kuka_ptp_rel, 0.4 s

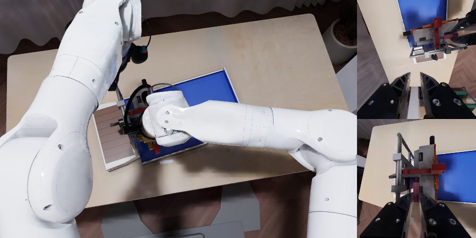R joints -7 -67 1 -98 155 19 -68, 422 72 193, 24 29 -93, 17 -95 -26, 12. L joints -34 -92 68 -54 -64 21 -74, 544 148 295, 4 24 -97, -100 3 -3, 18. Camera 172 15 999, 31 -4 -95, -14 -99 0

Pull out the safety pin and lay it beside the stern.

R: PTP_REL {A1 -0.22, A2 1.02, A3 -0.14, A4 -2.58, A5 -0.09, A6 -1.49, A7 -0.50}
R: GRIP(0.0)
L: GRIP(18.9)
